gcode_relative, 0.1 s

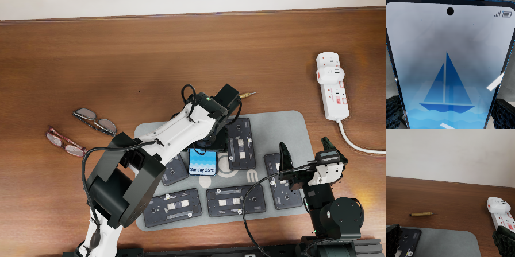R 244 -236 175, 99 10 -9, 10 -99 6, 88. L 298 -10 22, 0 1 -100, -7 -100 -1, 76. Camera 35 20 886, 34 0 -94, -3 -100 -1

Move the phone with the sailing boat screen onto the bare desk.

T2 G91 G1 X0.4 Y0.5 Z5.7 A-0.1 B-0.2 C-0.1 S72.1
